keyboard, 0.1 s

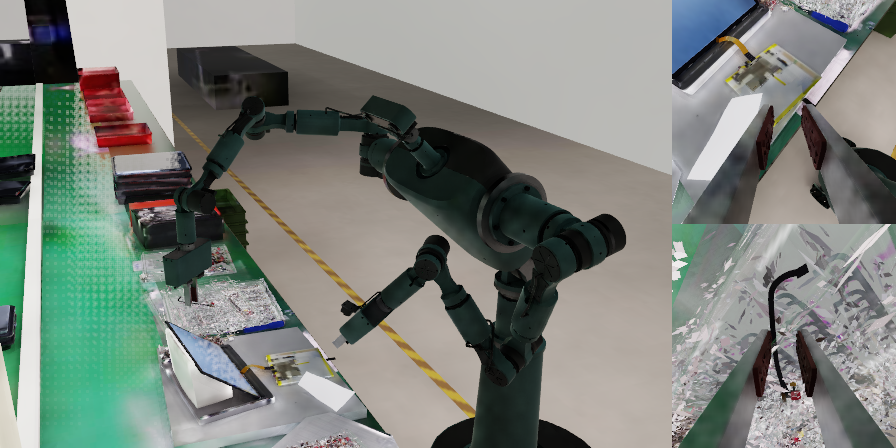R -375 828 1700, 0 100 0, 42 0 91, 18. L 13 768 1381, -59 74 32, 48 0 88, 20. Base. Camera 875, 0 34 94, 100 0 0

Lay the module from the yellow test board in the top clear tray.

R> z15
